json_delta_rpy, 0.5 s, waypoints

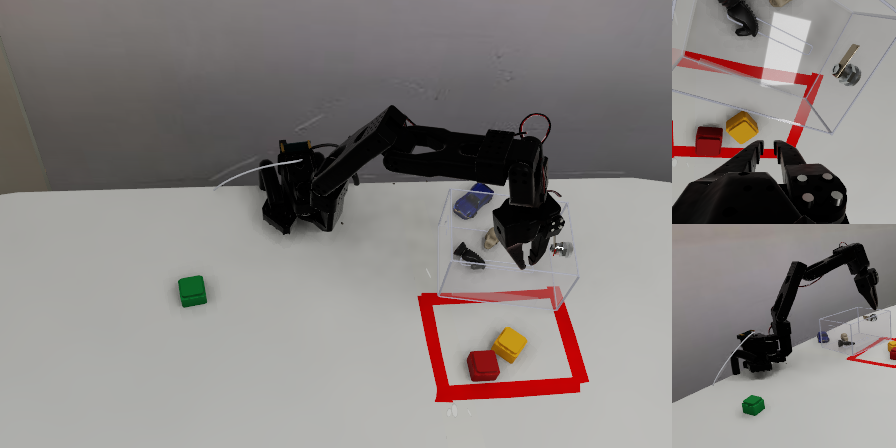R 171 241 120, 19 26 -95, -12 96 24, 7. Camera 528 -120 730, -58 18 -79, 22 97 6

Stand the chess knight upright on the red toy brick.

{"arm": {"position": {"x": -47.1, "y": -19.6, "z": -25.6}, "rotation": {"roll": -10.8, "pitch": 6.3, "yaw": 15.5}, "grip": 0.21}}
